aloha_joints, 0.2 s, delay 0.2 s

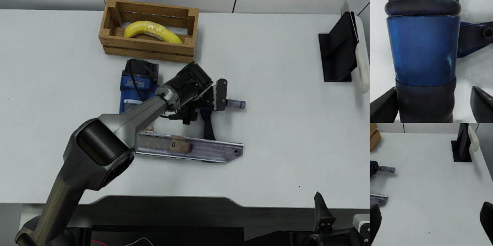R joints 0 -1 -29 3 65 -5, 100 -298 253, 86 3 -51, 5 -100 2, 100. L joints -42 133 -103 11 59 48, 379 9 36, 17 6 -98, -98 9 -16, 72. Camera 35 17 920, 30 0 -95, 2 -100 1
[-0.726, 2.326, -1.796, 0.186, 1.027, 0.835, 0.72, -0.002, -0.026, -0.503, 0.048, 1.139, -0.092, 1.00]

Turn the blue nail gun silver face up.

[-0.718, 2.332, -1.787, 0.199, 1.002, 0.819, 0.71, -0.002, -0.026, -0.503, 0.048, 1.139, -0.092, 1.00]
